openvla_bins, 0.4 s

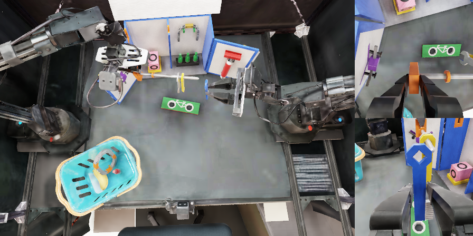R 104 -90 635, -97 -11 21, 17 -95 26, 15. L -133 -152 642, 17 28 94, 97 12 -21, 14. Camera 814, -1 -25 -97

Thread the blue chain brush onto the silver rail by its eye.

123 117 133 126 131 128 0 128 128 128 128 128 128 0
